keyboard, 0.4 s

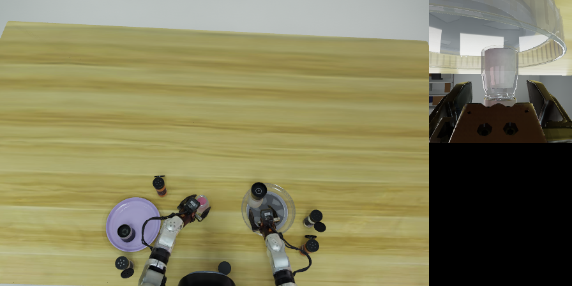R 182 1153 305, -18 46 87, -98 0 -21, 61. L -25 1163 331, 58 48 66, -75 1 66, 61. Camera 1218, 2 90 44, 100 -2 0

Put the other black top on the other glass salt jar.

L> a24 f9 s27 k4 e2 j5
